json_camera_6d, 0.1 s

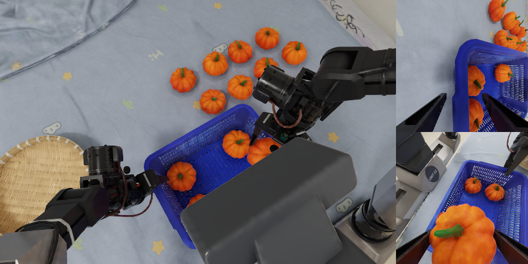R 160 47 584, -20 60 78, -81 -55 21, 78. L -102 135 651, 47 5 88, 72 -59 -36, 52. Camera 747, 0 -37 -93
{"right": {"position": [0.160, 0.047, 0.584], "rotation": [-0.555, 0.586, -0.591, -0.808, -0.549, 0.214], "gripper": 0.078}, "left": {"position": [-0.102, 0.135, 0.651], "rotation": [-0.500, -0.807, 0.313, 0.724, -0.589, -0.360], "gripper": 0.052}}

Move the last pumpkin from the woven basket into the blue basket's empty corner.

{"right": {"position": [0.160, 0.047, 0.584], "rotation": [-0.553, 0.586, -0.592, -0.809, -0.548, 0.213], "gripper": 0.037}, "left": {"position": [-0.103, 0.137, 0.654], "rotation": [-0.508, -0.803, 0.313, 0.721, -0.595, -0.356], "gripper": 0.010}}
